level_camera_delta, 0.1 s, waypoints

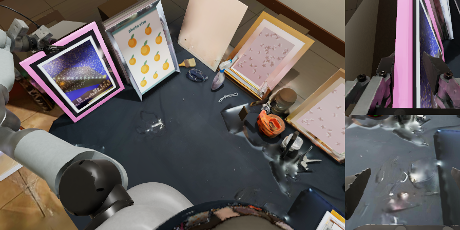R 350 959 -61, 54 58 62, 76 -2 -65, 92. L -511 759 720, 34 72 61, 64 29 -71, 33. Camera 1224, 0 90 43, 100 0 0

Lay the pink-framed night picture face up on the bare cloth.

L540503463477499491488
